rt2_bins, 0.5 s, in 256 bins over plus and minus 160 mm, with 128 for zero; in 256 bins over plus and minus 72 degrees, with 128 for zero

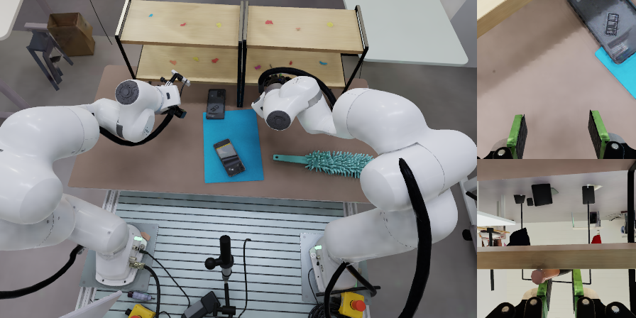R 595 -156 179, 87 -5 -50, 6 100 0, 24. L 481 229 101, 48 -17 -86, -50 -86 -11, 64. Camera -170 -28 1041, 43 0 -90, 4 -100 2

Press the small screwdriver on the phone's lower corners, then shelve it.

0 124 128 136 128 128 128 255 120 119 126 132 127 119 254
